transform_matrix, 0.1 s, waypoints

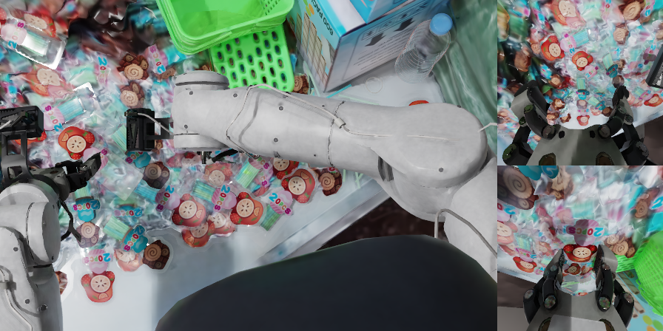R 473 6 84, 21 2 -98, 95 -25 20, 57. L 454 246 166, 55 -9 -83, -15 -99 0, 120. Camera 181 8 1123, 19 -5 -98, -27 -96 0
right matrix: 0.241 0.948 0.208 0.473 0.968 -0.251 0.025 0.006 0.075 0.195 -0.978 0.084; gripper: 0.057
left matrix: 0.822 -0.154 0.548 0.454 -0.128 -0.988 -0.085 0.246 0.554 0.000 -0.832 0.166; gripper: 0.120

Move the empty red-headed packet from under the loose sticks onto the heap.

right matrix: 0.238 0.949 0.205 0.476 0.968 -0.250 0.034 0.013 0.084 0.190 -0.978 0.081; gripper: 0.053
